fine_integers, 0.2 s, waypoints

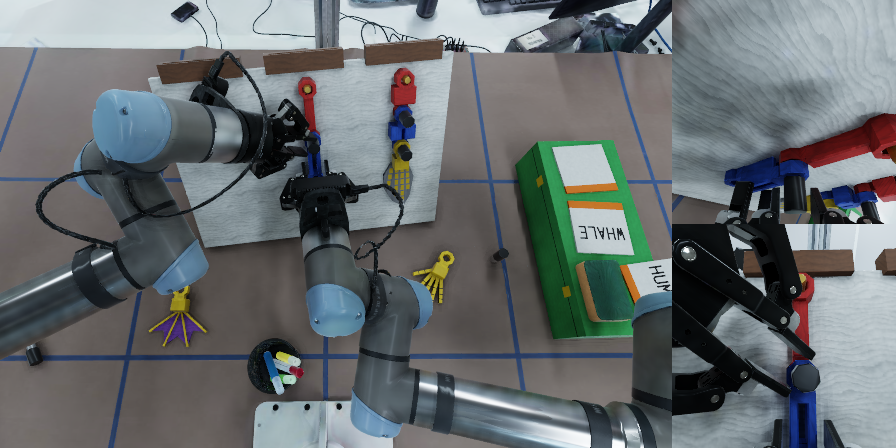R 538 11 177, 92 11 -38, 11 -99 -1, 38. L 554 28 237, 38 -58 -72, 52 -52 68, 29. Camera 199 -14 797, 34 -2 -94, -1 -100 2
53771,1099,17674,-25501,-1400,-17082,3796,55435,2781,23702,22308,8553,2062,2854

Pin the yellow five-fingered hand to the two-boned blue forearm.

46900,-4622,16345,-26633,-372,-13831,4146,49376,10832,23025,22472,10452,2546,2895
